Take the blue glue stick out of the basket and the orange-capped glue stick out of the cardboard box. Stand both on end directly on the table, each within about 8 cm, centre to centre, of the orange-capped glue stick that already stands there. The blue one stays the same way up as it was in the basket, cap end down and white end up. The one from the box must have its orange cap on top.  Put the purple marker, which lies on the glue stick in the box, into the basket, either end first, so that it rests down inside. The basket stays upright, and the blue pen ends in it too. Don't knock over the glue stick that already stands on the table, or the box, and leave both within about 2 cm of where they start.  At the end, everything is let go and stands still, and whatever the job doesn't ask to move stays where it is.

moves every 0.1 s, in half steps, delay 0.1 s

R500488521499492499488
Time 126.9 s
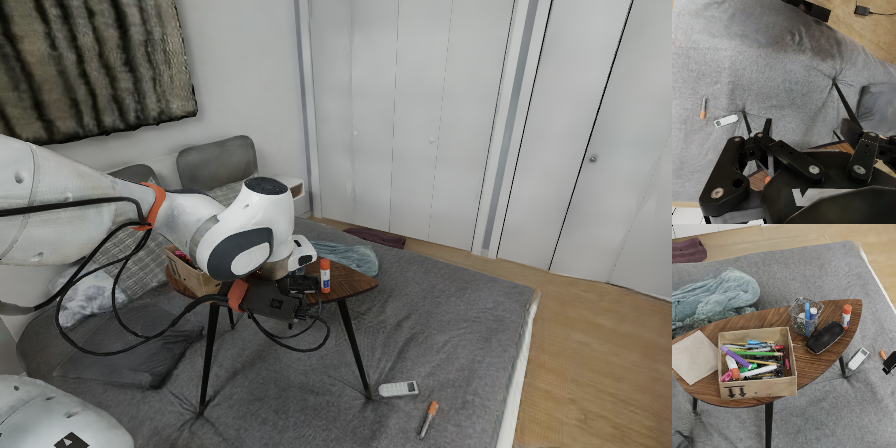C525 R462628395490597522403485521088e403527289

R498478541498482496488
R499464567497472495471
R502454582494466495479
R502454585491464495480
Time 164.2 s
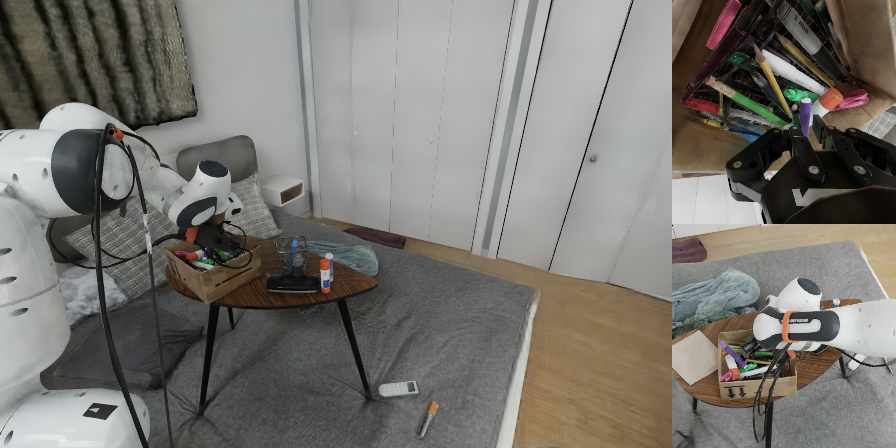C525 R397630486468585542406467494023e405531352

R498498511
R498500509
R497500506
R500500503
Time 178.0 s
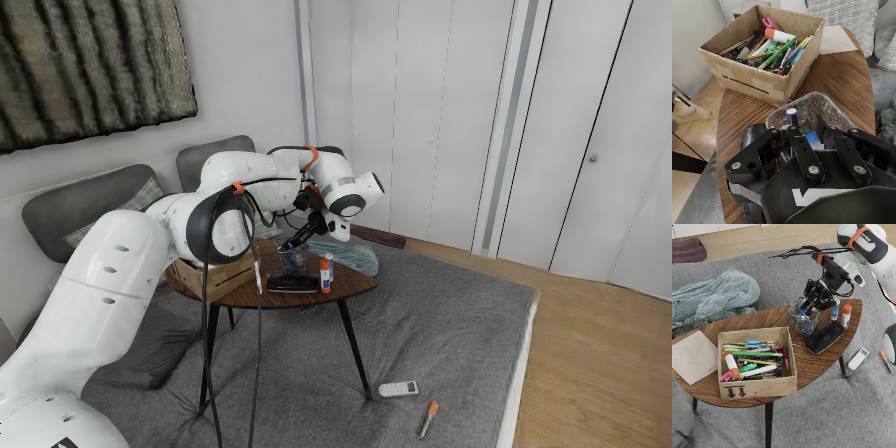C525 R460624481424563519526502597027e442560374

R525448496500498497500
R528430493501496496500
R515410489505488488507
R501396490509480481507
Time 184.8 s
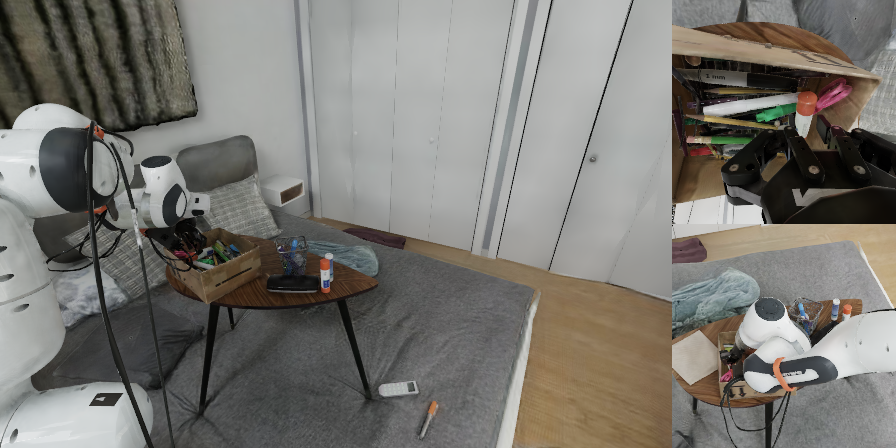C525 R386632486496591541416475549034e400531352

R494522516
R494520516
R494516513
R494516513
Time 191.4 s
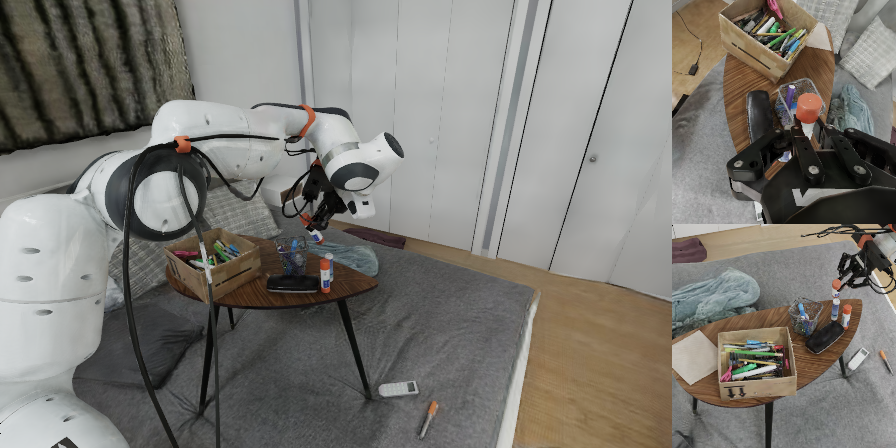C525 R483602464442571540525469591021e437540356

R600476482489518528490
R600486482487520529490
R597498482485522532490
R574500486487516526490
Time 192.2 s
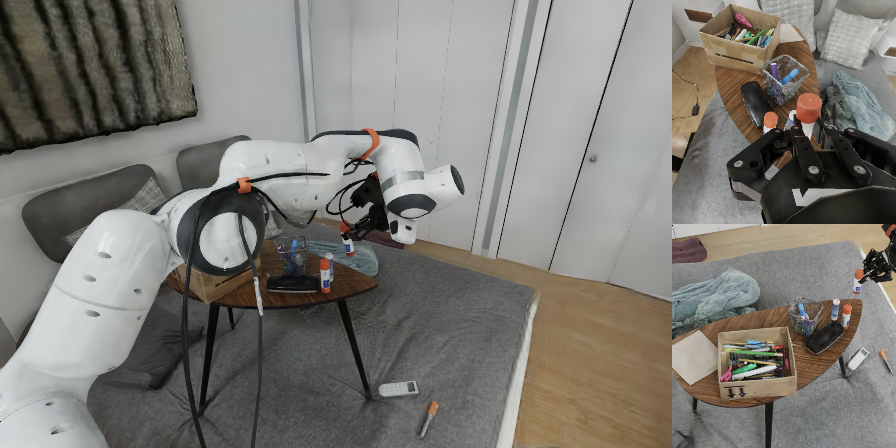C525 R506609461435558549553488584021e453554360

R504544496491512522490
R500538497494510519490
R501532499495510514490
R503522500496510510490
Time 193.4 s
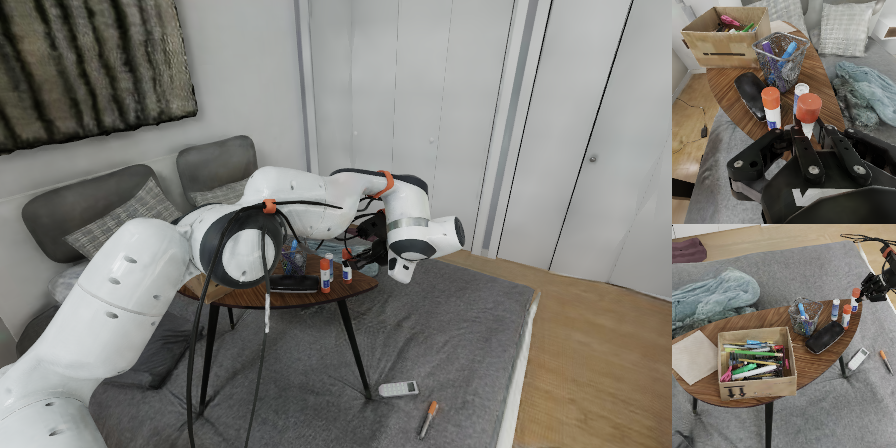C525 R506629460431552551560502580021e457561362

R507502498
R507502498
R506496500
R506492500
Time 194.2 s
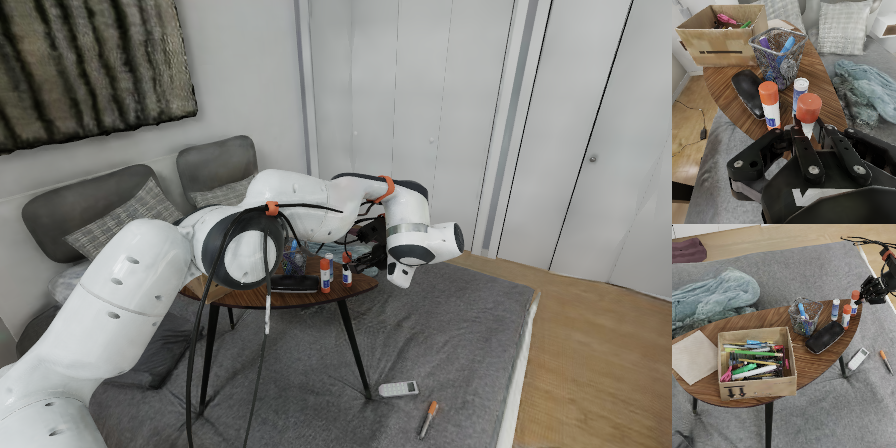C525 R506631461432551552562502579021e457561362

R503490497
R500492497
R500492497
R500496497
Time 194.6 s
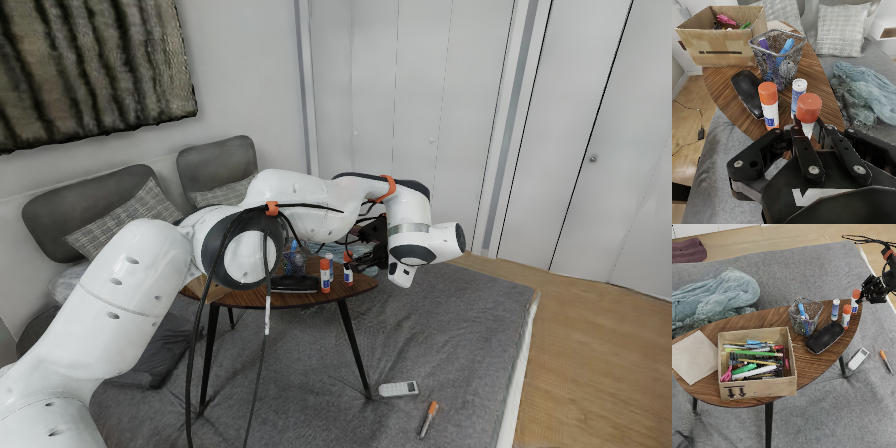C525 R507630461432551553562501579021e457561362

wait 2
R496502499
R496502499
R496502499
R496502499
R497502497
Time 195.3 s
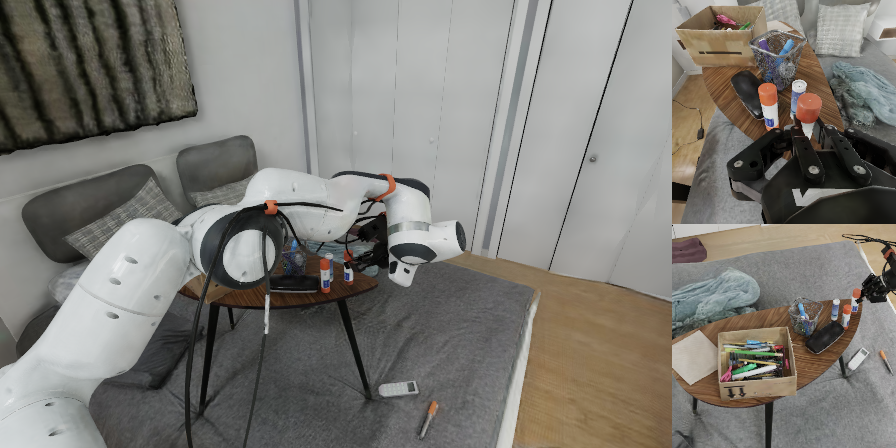C525 R507630461432551553562501579021e457561362

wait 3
R494508497
R492514500500498503490
R492516500
R492520500
R493522502
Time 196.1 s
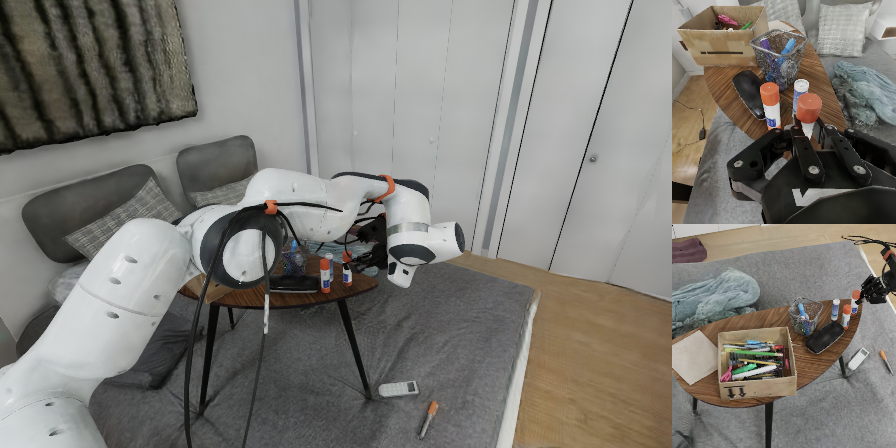C525 R506631460431551552561502579021e457561362

R495520503
R499518504
R500518506
R500514506
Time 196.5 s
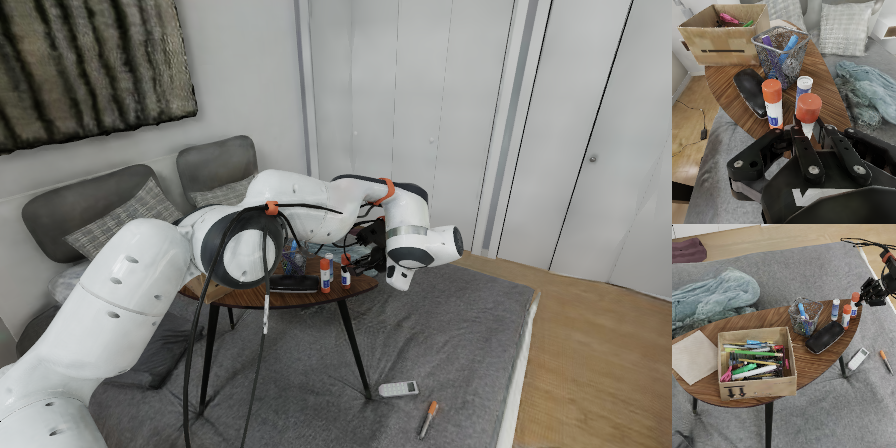C525 R505633460431551551561503579021e457561363

R502512507
R502510507
R503508505
R503508505
R503508505
R503506505
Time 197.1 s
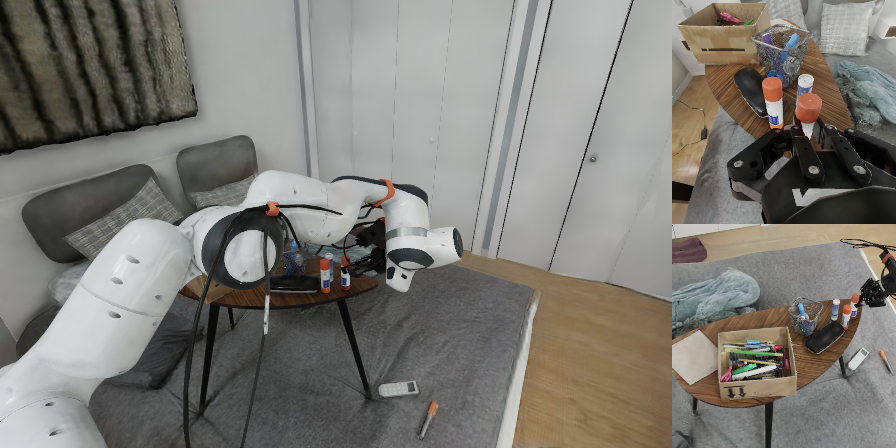C525 R505634460431551551561502580021e457561363

R503506505
R505502507
R505500507
R505500507
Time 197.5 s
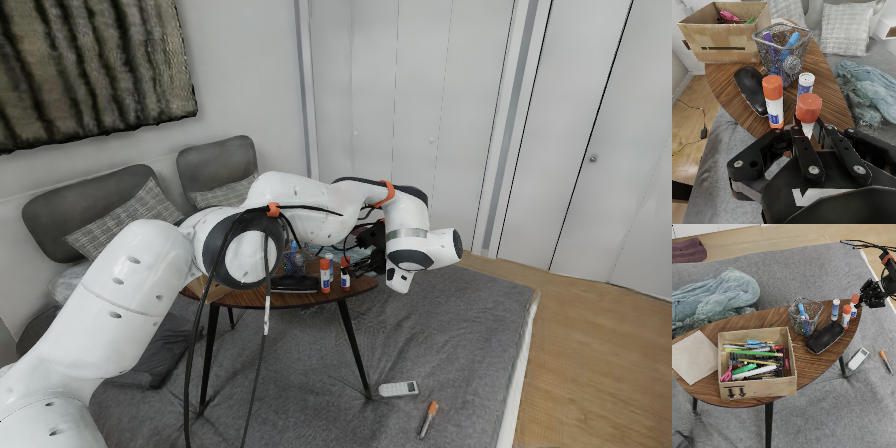C525 R504634460431551551560502580021e457562363

R504500504
R504500504
hold
R503500500501502501525
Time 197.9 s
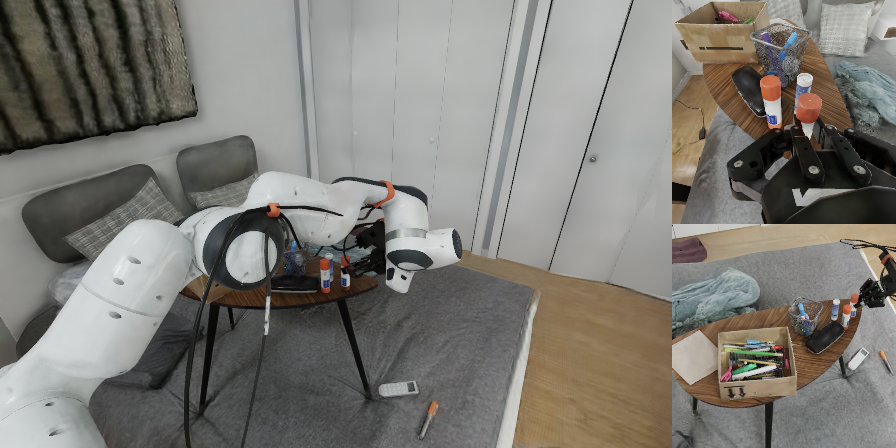C525 R505634461431550552561502579021e457562363

R503500500501500501525
R500500500501500501525
R500500500500500500517
R497500500500500500508
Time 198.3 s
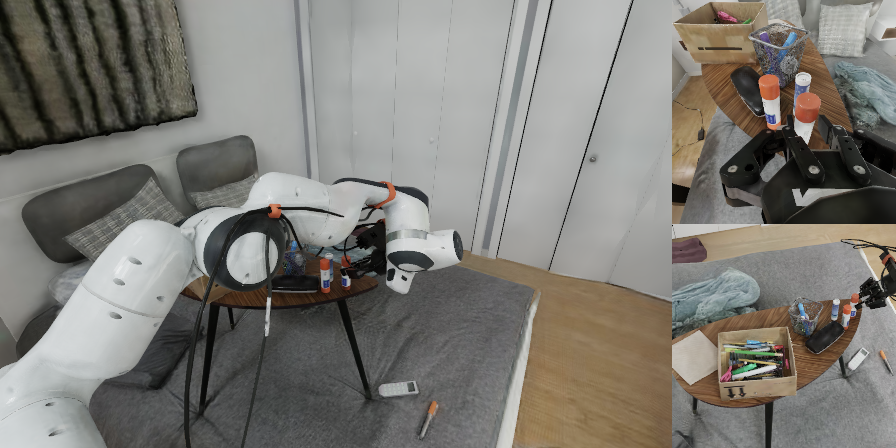C525 R505634461431550553561501579046e458562363

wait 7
R499498499
hold
hold
hold
R513488488
R528478477
R542464465
R551452455
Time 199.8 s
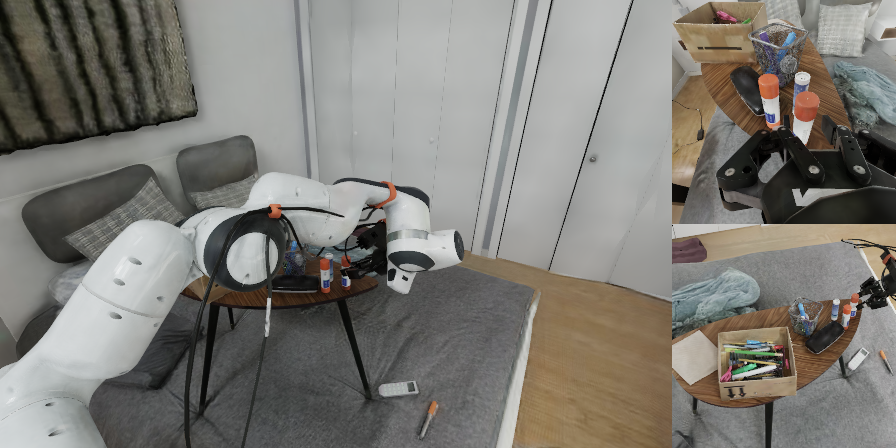C525 R508633460432550554562500578046e458562362

R543438449
R533428449
R517428454496496504500
R505430459493496505500
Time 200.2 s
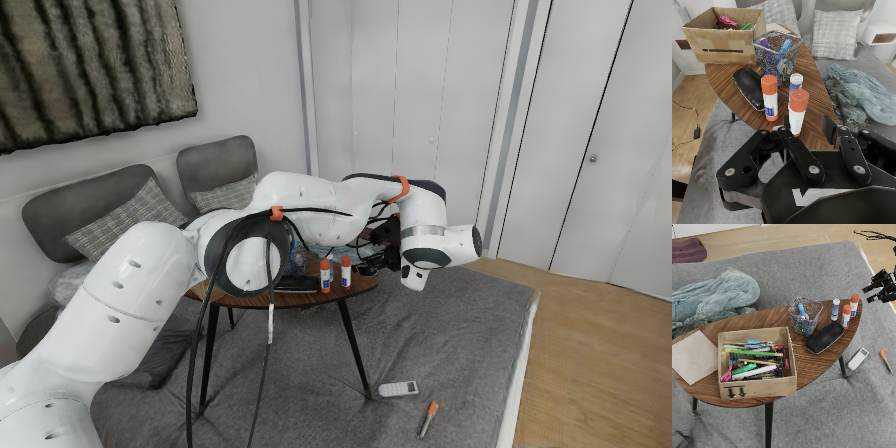C525 R514625454433549556563497578046e460561359

R497440465492496503500
R495450466492496503500
R494462471489496503500
R494472471489496503500
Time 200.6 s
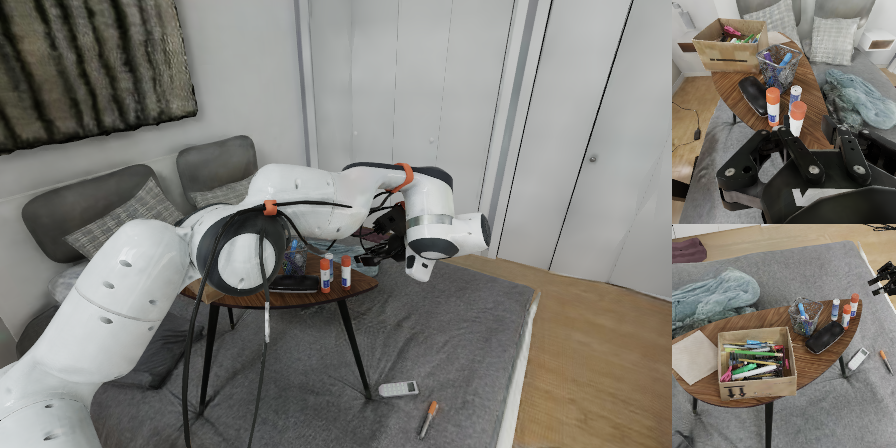C525 R515617452433548556563496578046e460559357

R496482472489496503500
R494490473489496503500
R494494473489496503500
R493496475489496503500
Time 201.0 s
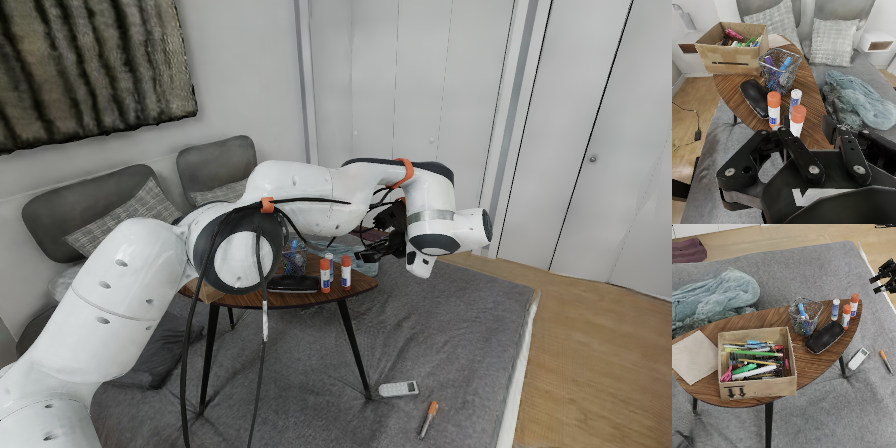C525 R515616452433548556563496578046e459558356

R494496476489496503500
R494496476489496503500
R496494480492496503500
R499494489493498502500
R500496494
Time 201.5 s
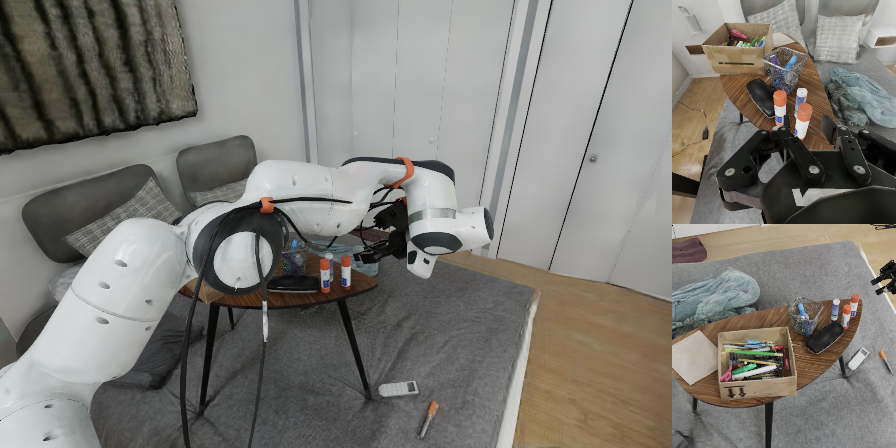C525 R514615449431550553561501579046e460558356

hold
hold
hold
hold
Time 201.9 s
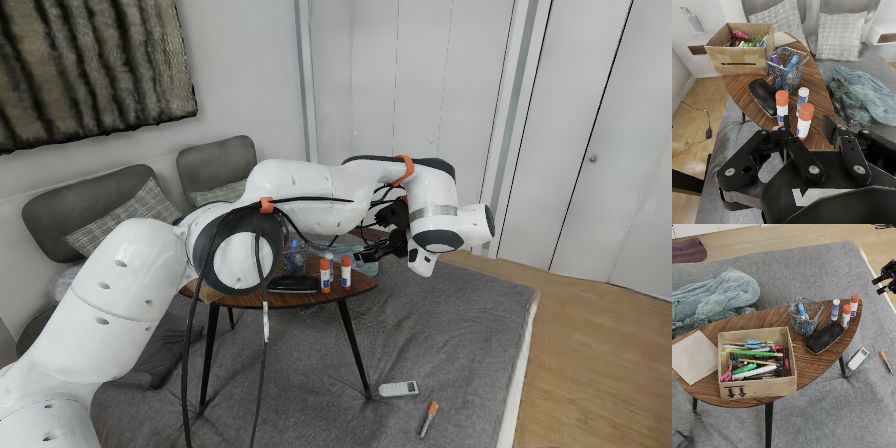C525 R514615448431550552561502579046e460558355

hold
hold
hold
hold
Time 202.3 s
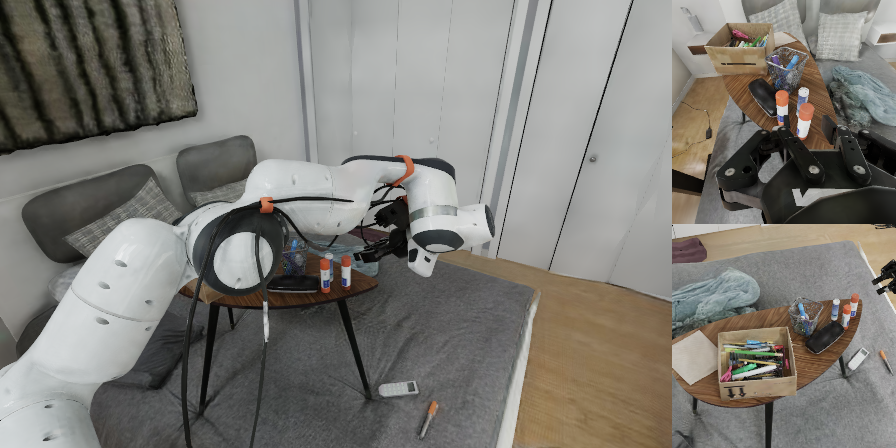C525 R514615448431550552561502579046e460558356

hold
hold
hold
hold
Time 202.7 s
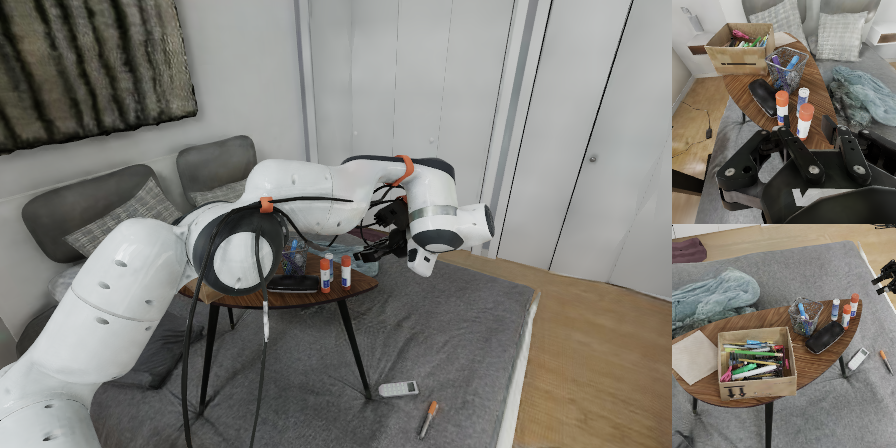C525 R514615449431550552561502579046e460558356

hold
hold
hold
hold
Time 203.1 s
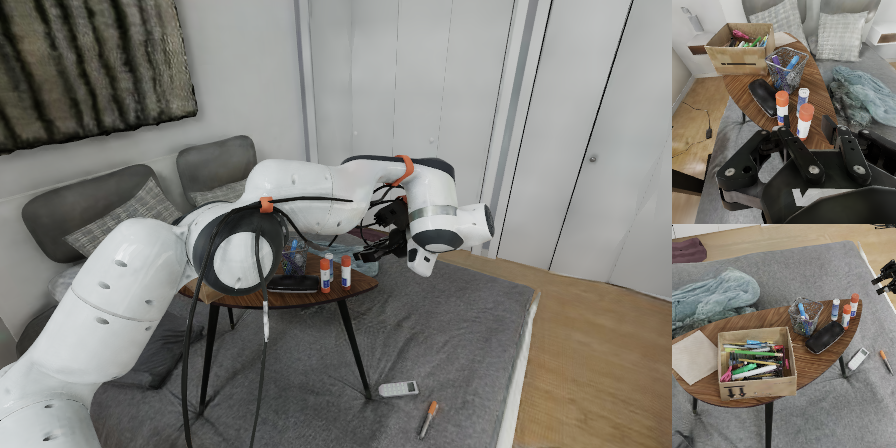C525 R514615449431550552561502579046e460558356

done
